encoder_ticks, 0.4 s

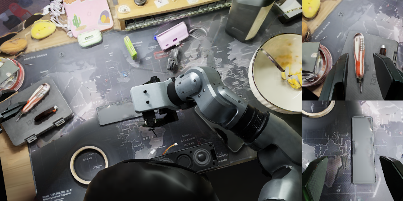R joints -65 -30 52 -4 13 34 66, 220 47 84, -24 61 -76, 94 35 -2, 63. L joints 31 71 33 0 -44 14 -54, 206 321 98, 58 -42 -69, -58 -81 0, 31. Camera 120 16 727, 19 2 -98, 13 -99 0
1304,1701,2644,2007,2198,2434,2802,63,2396,2852,2419,2052,1548,2206,1433,31

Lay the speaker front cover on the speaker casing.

1274,1771,2664,2095,2178,2417,2786,63,2396,2852,2419,2052,1548,2206,1433,32
